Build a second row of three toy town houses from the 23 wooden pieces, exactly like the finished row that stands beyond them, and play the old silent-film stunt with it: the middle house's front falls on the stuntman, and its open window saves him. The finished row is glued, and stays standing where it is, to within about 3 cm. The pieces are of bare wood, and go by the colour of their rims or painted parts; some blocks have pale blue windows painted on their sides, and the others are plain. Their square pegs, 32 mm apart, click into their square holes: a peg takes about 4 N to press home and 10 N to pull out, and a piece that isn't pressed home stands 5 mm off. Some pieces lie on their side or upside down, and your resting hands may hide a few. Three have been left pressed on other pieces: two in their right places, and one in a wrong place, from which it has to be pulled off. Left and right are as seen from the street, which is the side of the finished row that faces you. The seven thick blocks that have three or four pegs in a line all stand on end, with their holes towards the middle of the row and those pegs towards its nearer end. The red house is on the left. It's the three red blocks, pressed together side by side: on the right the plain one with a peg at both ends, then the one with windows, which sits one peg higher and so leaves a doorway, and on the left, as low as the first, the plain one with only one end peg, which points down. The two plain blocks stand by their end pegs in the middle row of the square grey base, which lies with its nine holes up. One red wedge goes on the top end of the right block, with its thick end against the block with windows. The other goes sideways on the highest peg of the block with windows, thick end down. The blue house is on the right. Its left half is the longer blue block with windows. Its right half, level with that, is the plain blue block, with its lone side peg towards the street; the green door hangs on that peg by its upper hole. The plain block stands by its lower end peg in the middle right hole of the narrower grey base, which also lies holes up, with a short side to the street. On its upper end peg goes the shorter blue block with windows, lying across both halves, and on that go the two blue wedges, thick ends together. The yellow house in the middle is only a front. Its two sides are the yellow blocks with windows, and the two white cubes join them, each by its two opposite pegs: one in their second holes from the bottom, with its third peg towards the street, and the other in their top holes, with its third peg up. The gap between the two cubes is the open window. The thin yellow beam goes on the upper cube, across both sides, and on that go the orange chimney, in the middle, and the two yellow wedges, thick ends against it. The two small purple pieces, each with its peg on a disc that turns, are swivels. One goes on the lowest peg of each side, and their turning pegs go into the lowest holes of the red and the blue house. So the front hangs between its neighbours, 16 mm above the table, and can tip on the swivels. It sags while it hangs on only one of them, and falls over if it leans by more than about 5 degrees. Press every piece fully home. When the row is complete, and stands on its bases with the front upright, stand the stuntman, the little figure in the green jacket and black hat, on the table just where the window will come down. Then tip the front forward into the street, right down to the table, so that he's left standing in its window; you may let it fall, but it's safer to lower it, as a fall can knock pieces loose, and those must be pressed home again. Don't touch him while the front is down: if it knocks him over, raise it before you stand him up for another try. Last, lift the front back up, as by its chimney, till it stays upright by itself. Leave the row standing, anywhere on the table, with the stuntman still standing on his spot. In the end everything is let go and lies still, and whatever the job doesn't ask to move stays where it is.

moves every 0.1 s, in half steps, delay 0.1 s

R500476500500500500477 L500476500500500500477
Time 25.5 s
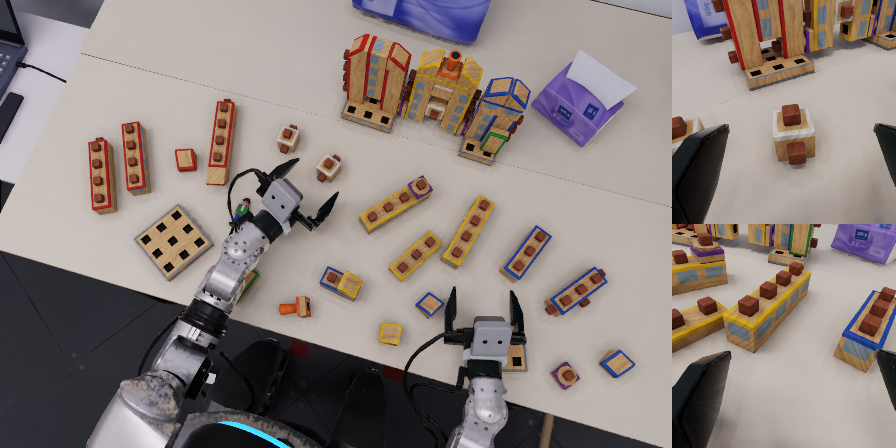C573 R555701286512524596599489491083e527685199 L490700332563518575575510435083e441686255

R500454500500500500477 L500454500500500500477
R503422492491498504487 L491424495494504505488
R506408484481496507500 L484410490485508510500
R509400464471492510500 L459404476478510515500
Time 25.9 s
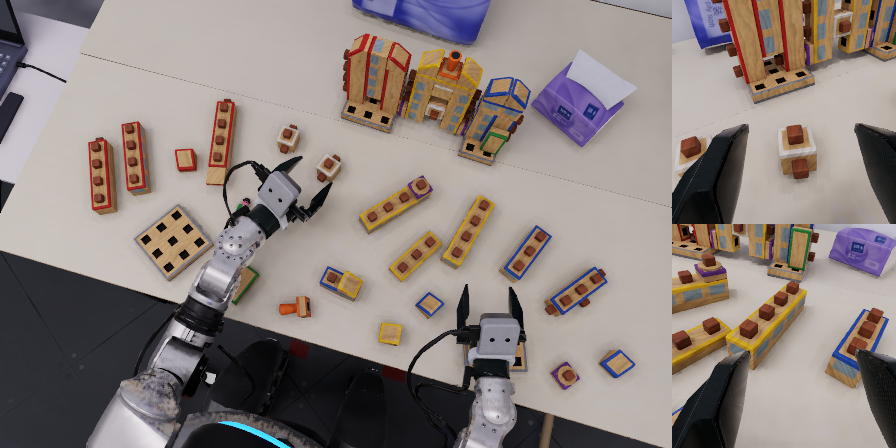C573 R555691285511526596599489492061e531684199 L489691332564521574574511434061e439685256

R511404446466490512500 L440412460472512516500
R519420424463490516500 L422428449470514517500
R521430412462490518500 L415436446470514517500
R523458415468494516500 L416458447473512513500
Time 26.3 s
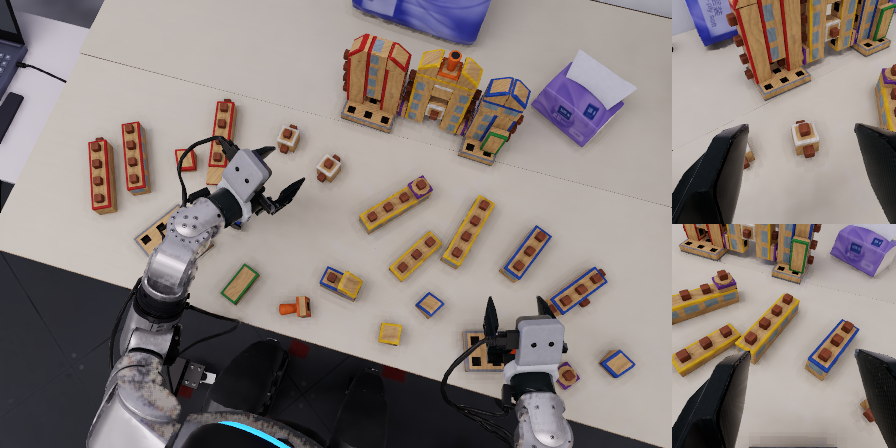C573 R558674277503544590600492501060e544674200 L478676327566538565567510427061e430679264

R520474428476496514500 L423472453476510510500
R519488439481498511500 L433482459479508508500
R517490463490500507500 L457488476487504504500
R515492475494500505500 L463492480488502503500
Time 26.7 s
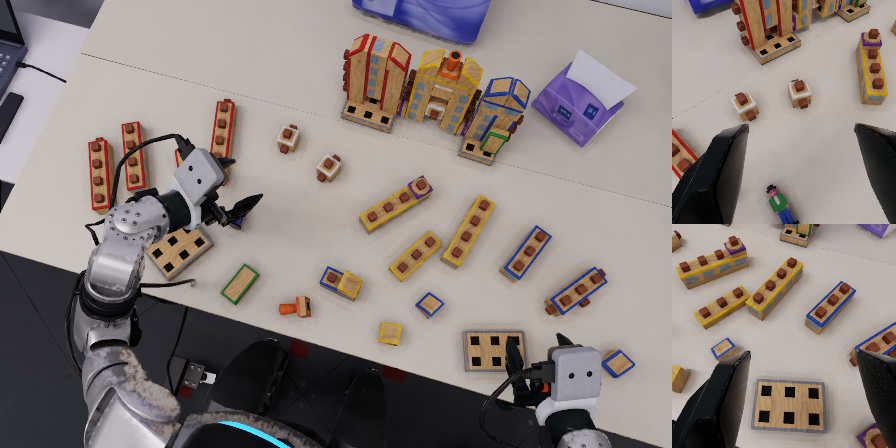C573 R561669265496558582600499505060e551664195 L465670319566551555562505421061e419670267

R513494480494500505500e506470477 L463496483488502503500
R514494480493500504500e508466476 L456498484489500505500
R513492485495500504500 L463498487492500502500
R511490490 L470496493494500501500
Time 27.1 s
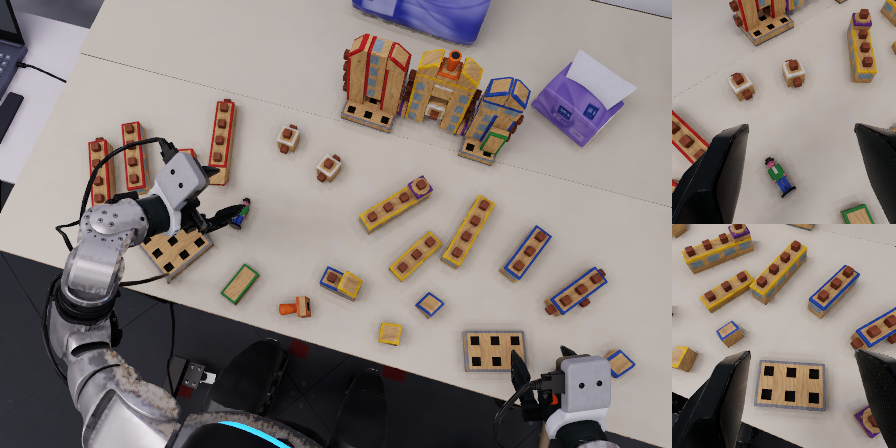C573 R562669261493562578600501508060e552660192 L460670315566556550559503419061e414666265

R510492493 L473494495496500502500e473476486
R509494496 L476494496495498503500e476476487
R510494497 L478494495494498501500
R510494497e502486490 L479494497496498500500
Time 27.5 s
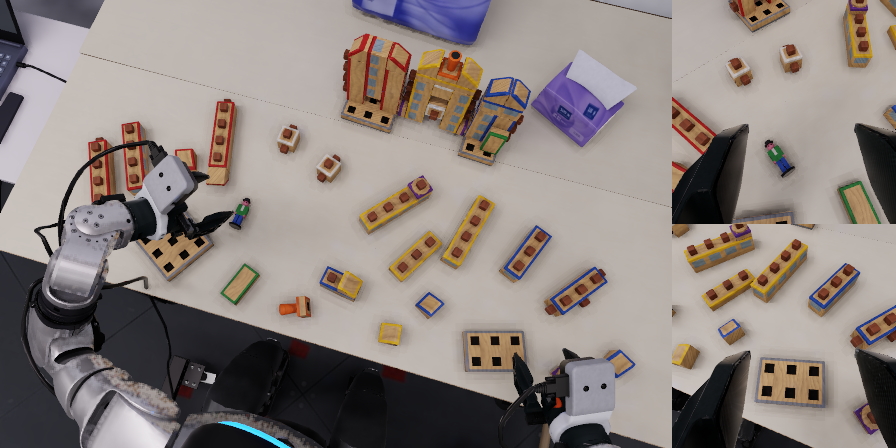C573 R562669260492562578600502508060e552658191 L457670313566559547557501418061e410663263

R510494497e502484490 L477496498496498502500
R506494499 L479494499496498502500
R504496500 L484494503
L487496504
